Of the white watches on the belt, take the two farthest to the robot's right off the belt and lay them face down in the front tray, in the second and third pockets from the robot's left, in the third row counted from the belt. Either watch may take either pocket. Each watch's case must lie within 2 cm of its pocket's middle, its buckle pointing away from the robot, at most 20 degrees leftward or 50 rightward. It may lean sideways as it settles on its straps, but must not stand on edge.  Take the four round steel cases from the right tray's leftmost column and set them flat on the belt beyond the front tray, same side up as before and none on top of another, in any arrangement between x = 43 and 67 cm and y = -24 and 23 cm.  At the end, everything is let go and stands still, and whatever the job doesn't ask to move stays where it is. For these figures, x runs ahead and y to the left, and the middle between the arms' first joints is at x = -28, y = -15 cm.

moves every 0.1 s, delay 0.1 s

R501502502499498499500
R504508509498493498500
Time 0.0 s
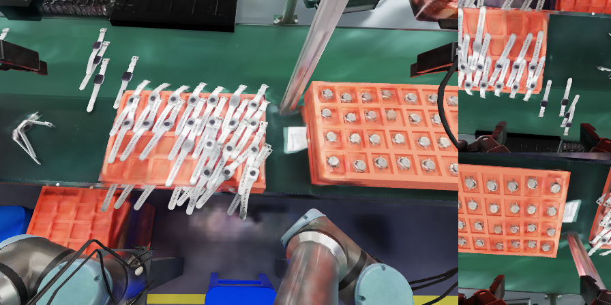C567 R593583326501588547400502499087 L409582326500587549400501499088

R509517520495486495500
R514529533492477492500
R516543546490467489500
R516559558487458486500
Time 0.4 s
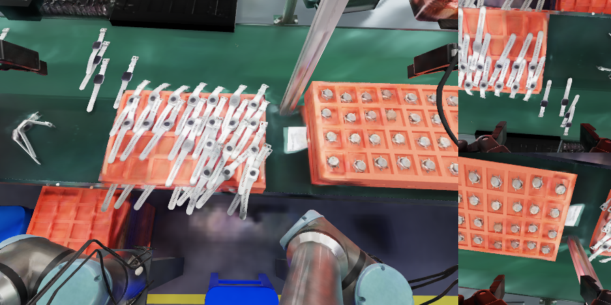C567 R595586330499590544401505488087 L409582326500587549400501499088

R512574569486450484500
R506590576484444483500
R497603579484440483500
R494583561487453487500
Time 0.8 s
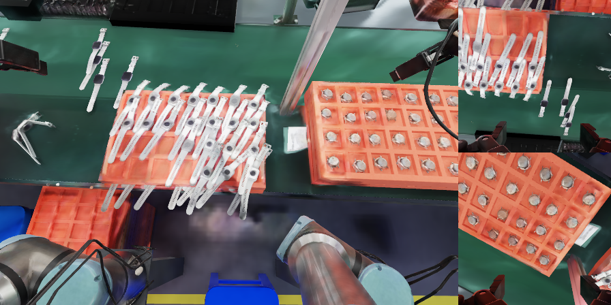C567 R598603346496595532414513450087 L409582326500587549400501499088

R486590559487451488500
R479595556487451488500
R473604555487448488500
R468608551487447489500
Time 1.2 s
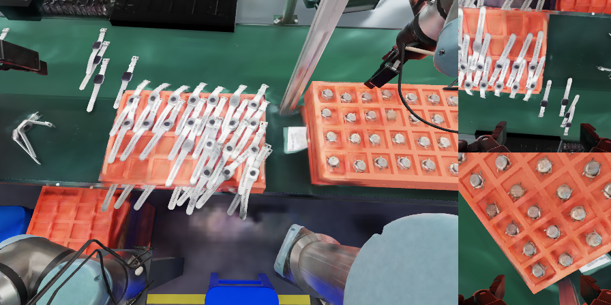C567 R596625361496598519444514418087 L409582326500587549400501499088

R466603543488451490500
R468589533489458492500
R474567523492469494500
R483544514495480496500
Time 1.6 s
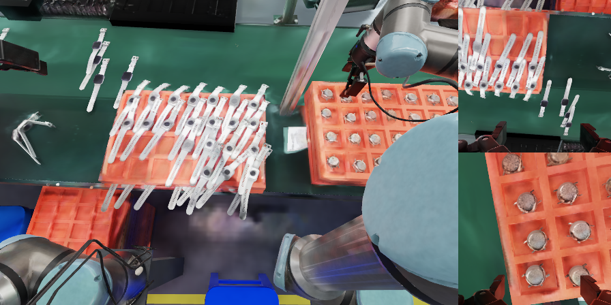C567 R588649371499600508483508402087 L409582326500587549400501499088

R490525508497488498500
R495513505499494499500
R498506503
R499503502
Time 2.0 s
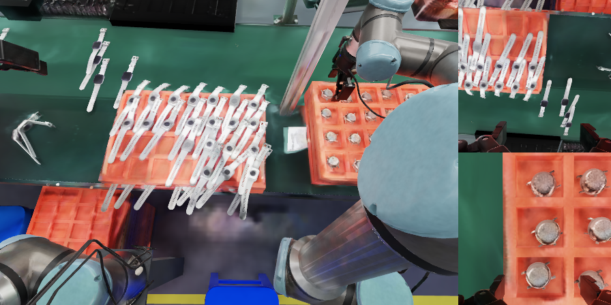C567 R585657374500600504496504400087 L409582326500587549400501499088

hold
hold
hold
hold
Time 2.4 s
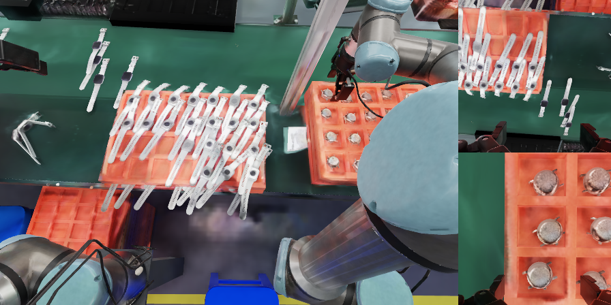C567 R584658374500600505497505400087 L409582326500587549400501499088

hold
R500501500500500500460
R499502500500500500460
R499503500500500500460
R499504500
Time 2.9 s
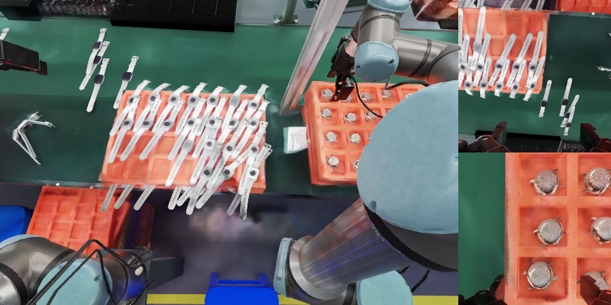C567 R584658374500600505497505400080 L409582326500587549400501499088

R499504500499500500467
R498504501499500501481
R499504501500500501493
R499504501500500500493
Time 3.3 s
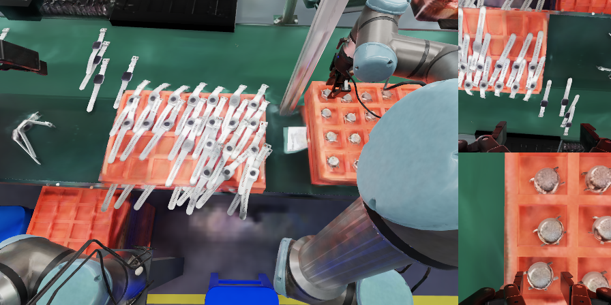C567 R584659374500600504497504400044 L409582326500587549400501499088

R499506501
R500508500
R500509500
R500509500
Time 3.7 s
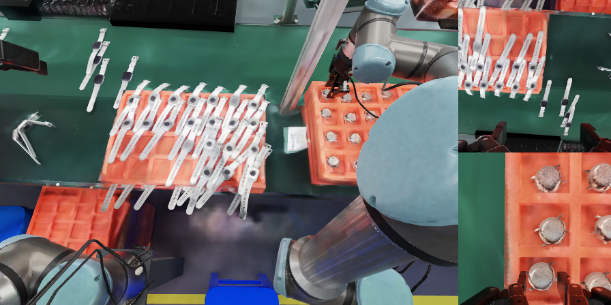C567 R584660375500600505497505400040 L409582326500587549400501499088

R500508500
R500507500
R500505499
R499503499
